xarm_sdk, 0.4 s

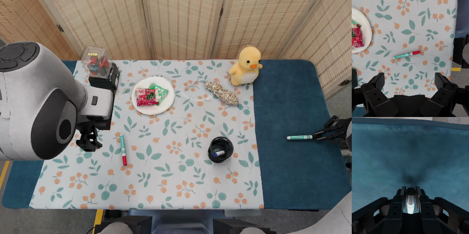R 427 -577 33, -4 52 -85, -100 -6 1, 16. L 332 257 309, 1 -2 -100, -100 -2 -1, 85. Camera 141 24 861, 40 2 -92, 3 -100 -1
right.set_servo_cartesian([427.0, -577.0, 33.0, 179.1, 31.5, -87.2])
right.set_gripper_position(164)
left.set_servo_cartesian([332.0, 256.7, 308.9, -179.6, -1.2, -89.0])
left.set_gripper_position(849)

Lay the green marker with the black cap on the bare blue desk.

right.set_servo_cartesian([432.0, -576.9, 24.3, 179.5, 31.9, -86.6])
right.set_gripper_position(0)
